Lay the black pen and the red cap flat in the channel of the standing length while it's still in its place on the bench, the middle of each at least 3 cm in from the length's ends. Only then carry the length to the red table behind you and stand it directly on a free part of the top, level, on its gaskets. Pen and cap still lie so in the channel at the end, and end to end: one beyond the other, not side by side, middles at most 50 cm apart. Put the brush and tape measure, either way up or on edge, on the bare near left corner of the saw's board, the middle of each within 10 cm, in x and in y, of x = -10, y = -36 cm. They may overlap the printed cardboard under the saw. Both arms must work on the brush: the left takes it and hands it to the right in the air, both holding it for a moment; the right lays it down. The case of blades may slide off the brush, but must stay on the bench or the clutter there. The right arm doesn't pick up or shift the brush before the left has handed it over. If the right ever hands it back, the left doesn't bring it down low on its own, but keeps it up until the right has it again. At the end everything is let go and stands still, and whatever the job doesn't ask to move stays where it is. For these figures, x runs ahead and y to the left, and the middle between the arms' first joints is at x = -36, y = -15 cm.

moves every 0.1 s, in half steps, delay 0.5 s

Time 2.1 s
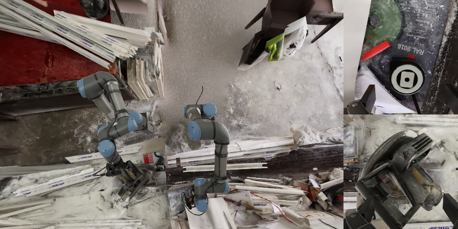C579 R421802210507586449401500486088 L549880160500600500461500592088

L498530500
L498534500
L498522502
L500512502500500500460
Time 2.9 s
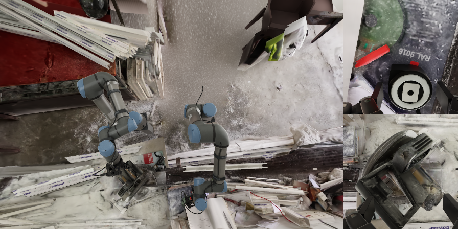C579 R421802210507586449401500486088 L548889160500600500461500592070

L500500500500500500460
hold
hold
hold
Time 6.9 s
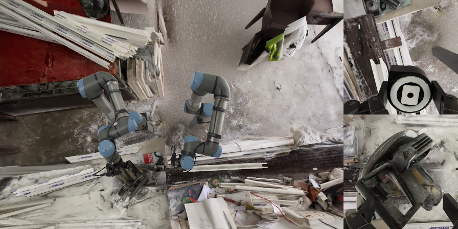C579 R421802210507586449401500486088 L520842227501600500510500599058

L332706612500494500490
L362690624500494500490
L394660618
L428624598500496500490
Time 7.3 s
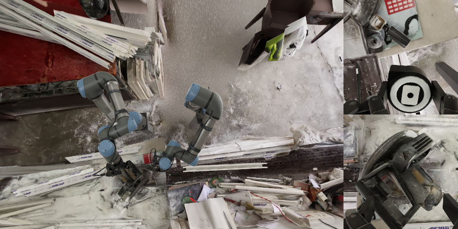C579 R421802210507586449401500486088 L485875226500600500505500600058

L458578564
L484536530
L496510508
hold
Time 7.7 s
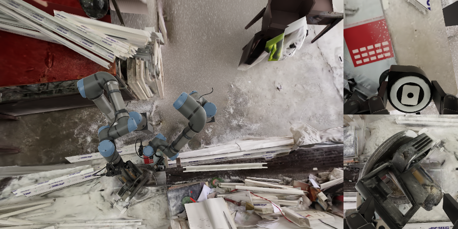C579 R421802210507586449401500486088 L456911245500600500502500600058

hold
hold
L500512500
L500524500
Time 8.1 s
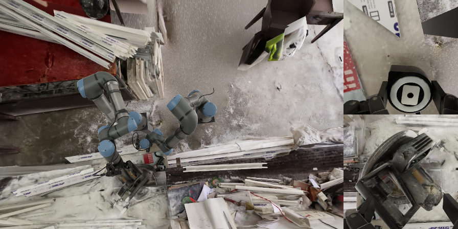C579 R421802210507586449401500486088 L448924256500600500500500600058

L500534502
L502532502
L502520502500500500515
L500506500500500500515
L500500500500500500515
L500498500500500500509
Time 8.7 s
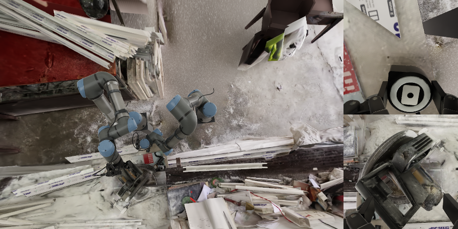C579 R421802210507586449401500486088 L448926256500600500500500600058

L502468500500500500460
L506436500500500500460
L534404494500500500460
L562400490500500500474
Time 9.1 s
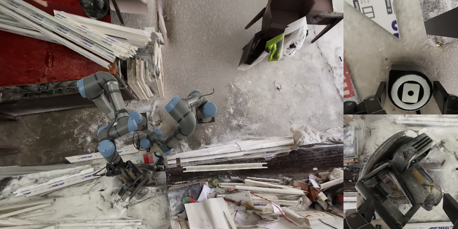C579 R421802210507586449401500486088 L448929256500600500500500600068

L586400488500500500491
L590402488
L590404488
L590406488
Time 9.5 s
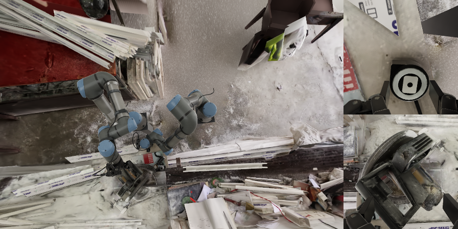C579 R421802210507586449401500486088 L449923256500600500500500600046

L576420490
L564434492
L534464496
L516484498
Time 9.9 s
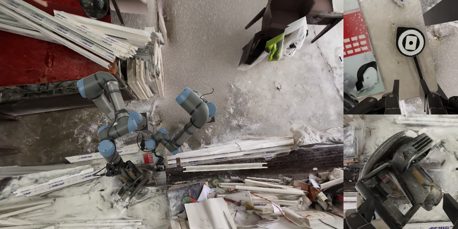C579 R421802210507586449401500486088 L464906254501600500500500600028

hold
hold
L506500482
L520506430500502500500
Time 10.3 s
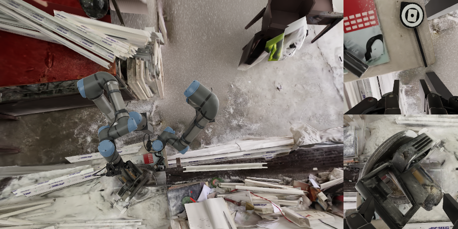C579 R421802210507586449401500486088 L477892252500600500500500600028

L544516362500506500500
L576528302500508500500
L611536272500510500500
L639540268500510500500
L651542292500510500500
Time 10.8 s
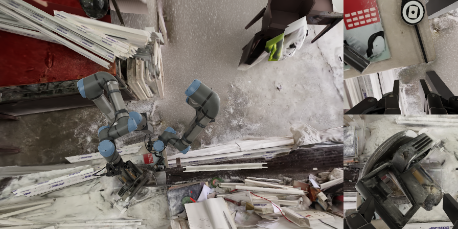C579 R421802210507586449401500486088 L478891250500600500500500600028

L638538336500508500500
L596528396
L546514454
L512504488
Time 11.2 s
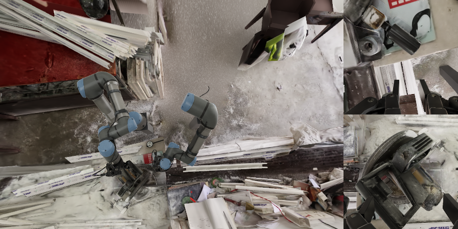C579 R421802210507586449401500486088 L493896216500600500505500600028

hold
hold
hold
L500512500500500500493
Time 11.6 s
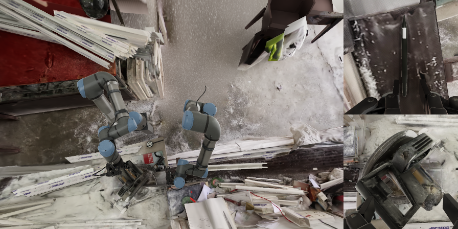C579 R421802210507586449401500486088 L515902189500600500510500600028

L498524500500500500493
L498534500500500500493
L500530500
L500526502
L500522502
L500518502
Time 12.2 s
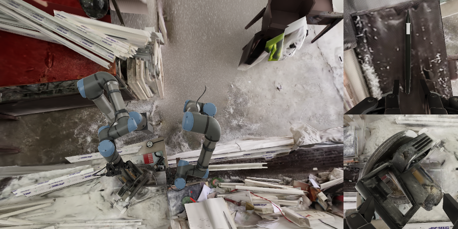C579 R421802210507586449401500486088 L516903188500600500510500600025

L500514500
L500508502
L500504502
L500502502502500500479
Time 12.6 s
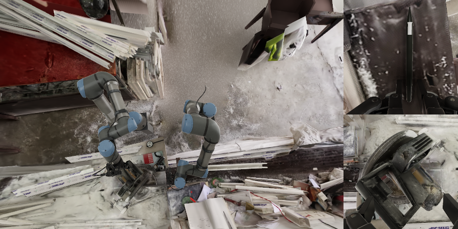C579 R421802210507586449401500486088 L515908188500600500510500600021

L500502502502500500479
L500502502502500500480
L500502502500500500492
L500502502500500500492
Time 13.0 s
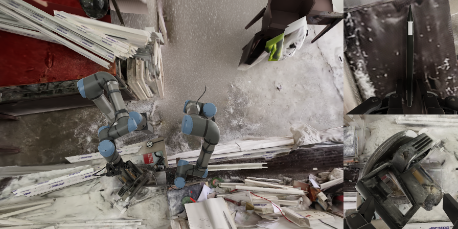C579 R421802210507586449401500486088 L515910188500600500510500600021

L500502502500500500492
L500500500
L500500500
hold
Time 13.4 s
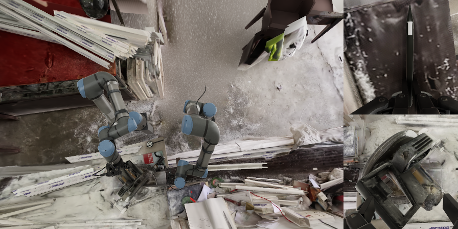C579 R421802210507586449401500486088 L515910188500600500510500600008

hold
hold
hold
hold
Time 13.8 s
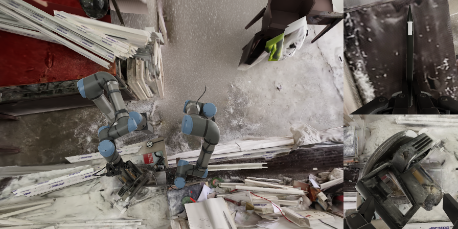C579 R421802210507586449401500486088 L515910188500600500510500600008

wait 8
L500472500
L500444500
L510408500
L522394502
L528402502
L526420500
L514456500
L506478498
L500494500
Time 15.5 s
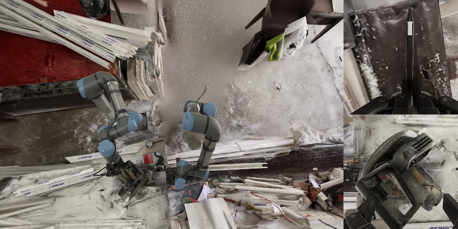C579 R421802210507586449401500486088 L516900189500600501510499600008

L500496498
hold
hold
hold
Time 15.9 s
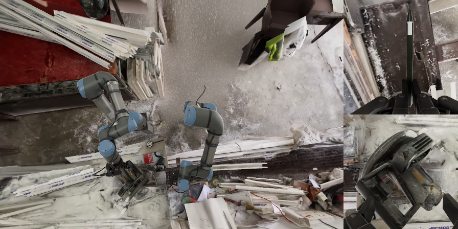C579 R421802210507586449401500486088 L520888189500600500510500600008

L570496510498494490493
L716492547496482470493
L702494546496484472493
L750492585500478464493
L694494582502482470493
L666494574502484474493
L544496522500496492493
hold
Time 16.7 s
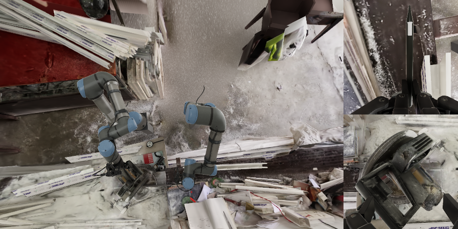C579 R421802210507586449401500486088 L540887193510599499504500600008

hold
hold
hold
L500512500
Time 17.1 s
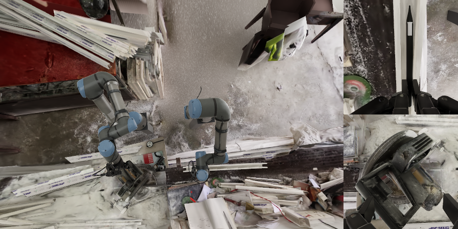C579 R421802210507586449401500486088 L572886206527596502494500600008

L500524500
L500534500
L500536502
L500536502
L500532502
L500518500500502500514
L500508502500502500512
L500502502502502500512
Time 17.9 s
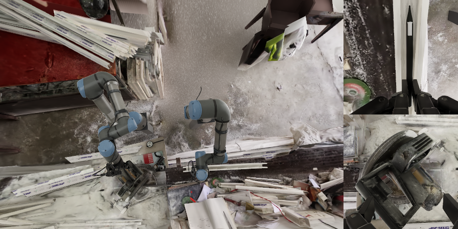C579 R421802210507586449401500486088 L572890206527596501494500600008

hold
L498476500
L498454498
L490424488
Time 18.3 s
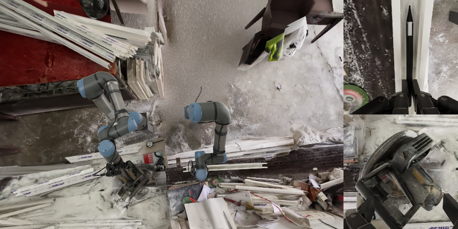C579 R421802210507586449401500486088 L572894206527596501494500600013

L484416478
L482422476
L486436480
L492466490
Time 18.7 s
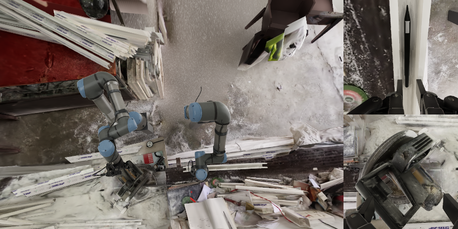C579 R421802210507586449401500486088 L572892206526596502495499600020

L496484494
hold
hold
L494500488500504502500
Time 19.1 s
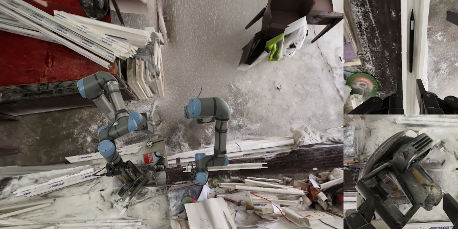C579 R421802210507586449401500486088 L569879202526596502495499600020

L480500450502516506500
L458502400506532514500
L436510354510548518500
L420520330510560522500
L410532322510566524500
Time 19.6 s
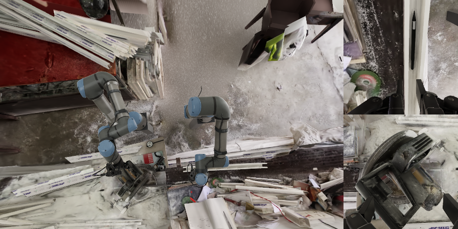C579 R421802210507586449401500486088 L568876201526596502495500600020

L408538330508564524500
L412544352506558522500
L426540386502548518500
L450530430502532512500
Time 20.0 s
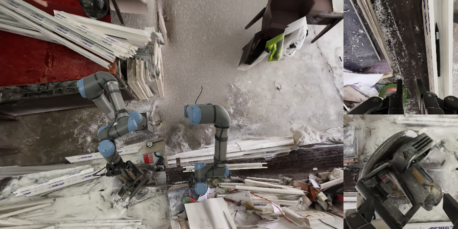C579 R421802210507586449401500486088 L561876183518598500516497599020

L476516470502514506500
L494508494
L500504502
hold
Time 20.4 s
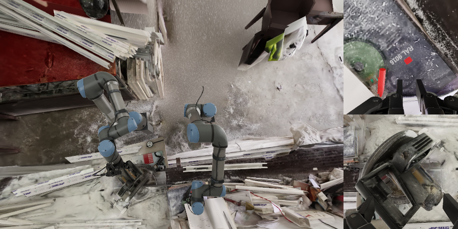C579 R421802210507586449401500486088 L545882153504600500553498585020

hold
hold
L502514500
L500526502
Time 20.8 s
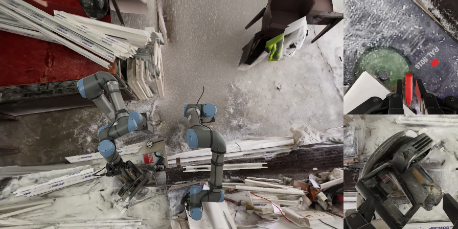C579 R421802210507586449401500486088 L540885147500600500561500579020

L500524500
L500520502
L500516500
L500520500
L500518498
L504512506500500500494
L508506512500500500494
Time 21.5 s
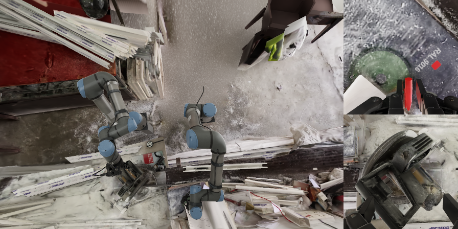C579 R421802210507586449401500486088 L540888147500600500561500579020

L512500518500500500494
L514498518
L516498518
L514498518
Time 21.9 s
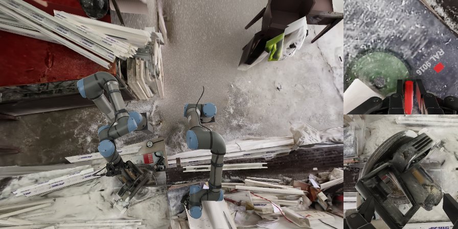C579 R421802210507586449401500486088 L540891147500600500561500579020

L510498510
L504496504
L500498498
hold
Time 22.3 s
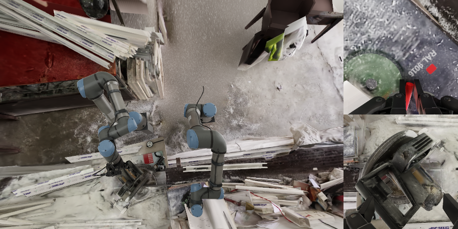C579 R421802210507586449401500486088 L542892150500600501561500579014

hold
hold
L500500498498500500487
L500500498498500500487
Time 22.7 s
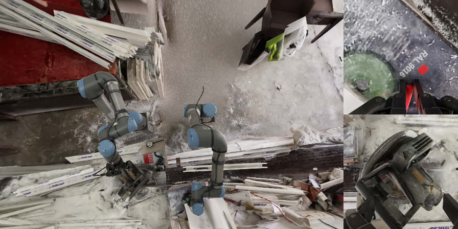C579 R421802210507586449401500486088 L544892152500600501561499579014

L500500500500500500488
L500498500500500500493
L500498500500500500493
L500500500500500500493
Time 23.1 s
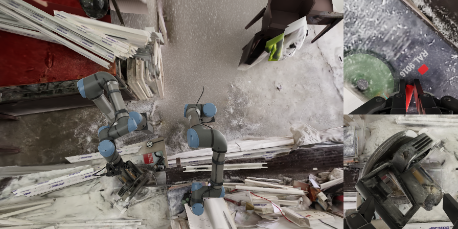C579 R421802210507586449401500486088 L544892152500600501561500579013

hold
hold
hold
hold
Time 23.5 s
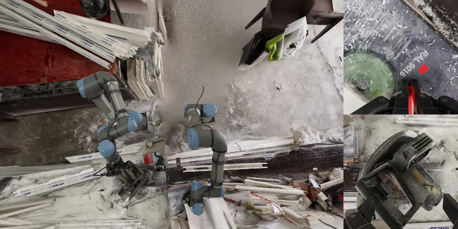C579 R421802210507586449401500486088 L544892151500600500561500579008

hold
hold
L492496504
L484494512
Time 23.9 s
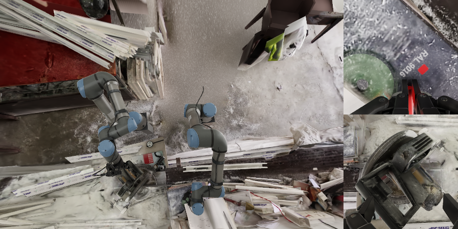C579 R421802210507586449401500486088 L544892152500600500561500579008

L478488516
L478482518
L478460524
L478442532
L482422548
L488416558
L492426558
L494440548
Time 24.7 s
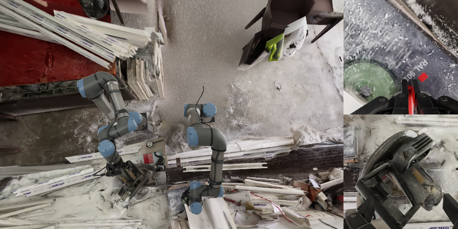C579 R421802210507586449401500486088 L540890154500600500561500579008

L496468526
L498486512
hold
hold
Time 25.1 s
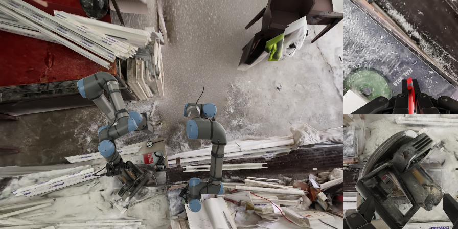C579 R421802210507586449401500486088 L537876162500600500561500579008

hold
L516504504500498500493
L556512514504488506493
L614524532510476512493
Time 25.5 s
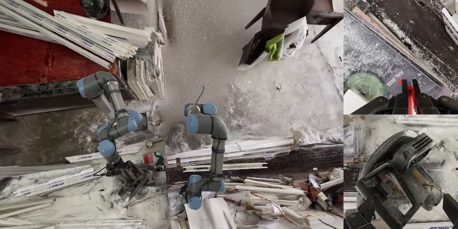C579 R421802210507586449401500486088 L537871167500600500561500579008

L664532554514464520493
L690538578514456524493
L698540600512450528493
L688540614510446532493
L668536620508446534493
L638532618506448532493
L606524604502454526493
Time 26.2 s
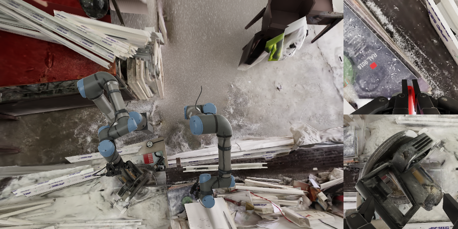C579 R421802210507586449401500486088 L558875173491599506548499588008

L574518582500462520493
L542510552498476514493
L518504524500490506493
L504502508
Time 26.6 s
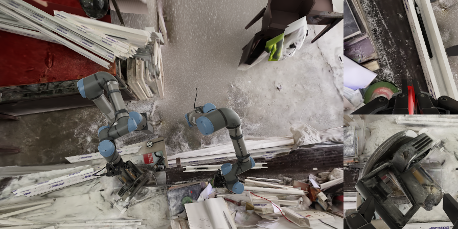C579 R421802210507586449401500486088 L590883193470595505516500599008

L500500502
hold
hold
L500512500
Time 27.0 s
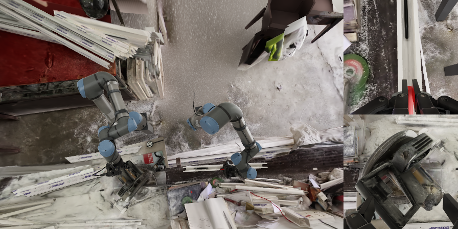C579 R421802210507586449401500486088 L603886207458591498495500600008

L500524500
L500532500
L500532500
L500532500
L498528500
L498516502500500502514
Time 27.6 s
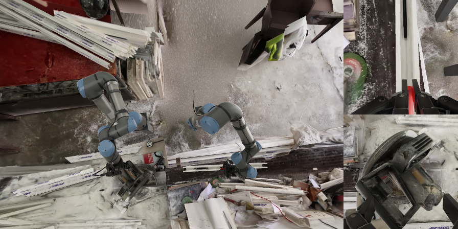C579 R421802210507586449401500486088 L603887207458591498495500600008

L498506502500500502512
L500500500500500502512
hold
L500474498500500500527
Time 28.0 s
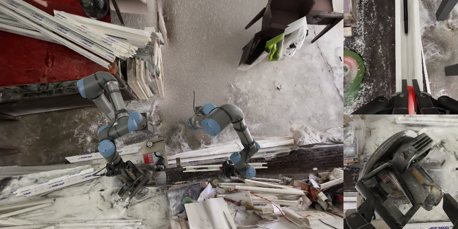C579 R421802210507586449401500486088 L603892207458591498495500600008

L500448496500500500528
L504414482500500500526
L504404470500500500513
L504410464
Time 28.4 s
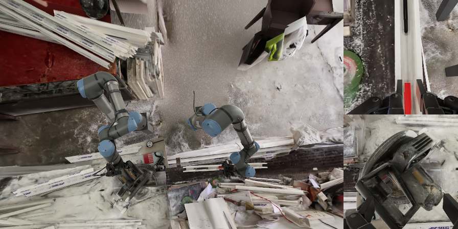C579 R421802210507586449401500486088 L603893207458591498495500600020

L502426470
L502460484
L502482494
hold
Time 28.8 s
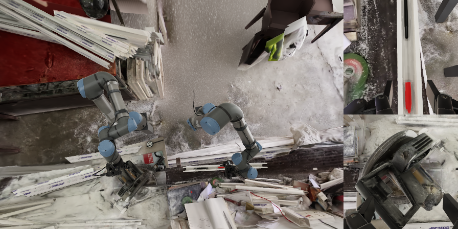C579 R421802210507586449401500486088 L603884206458591498495499600047

hold
hold
L504498494
L514496476500502496500
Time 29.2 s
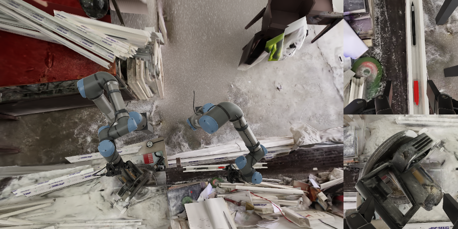C579 R421802210507586449401500486088 L604872201458591498495499600048

L528494450502506494500
L542496426504510492500
L550498404506514490500
L554504388506516488500
L552510376506518486500
L548520370506518486500
L540526370506520486500
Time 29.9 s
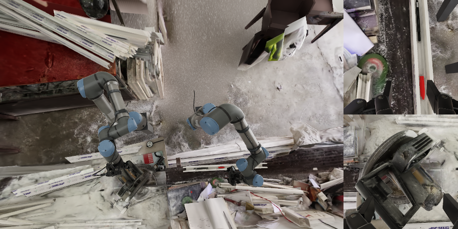C579 R421802210507586449401500486088 L607871196460592499497499600048

L532532374506520486500
L524536384506518486500
L514538398504516488500
L508538418504512490500
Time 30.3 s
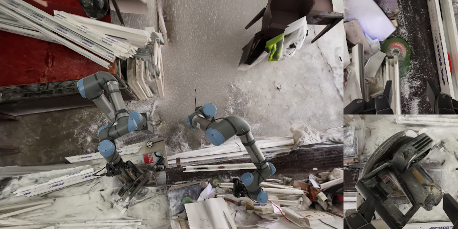C579 R421802210507586449401500486088 L617871176467594506507496600048

L502532438502510492500
L500522462502506496500
L498512484
L500506496
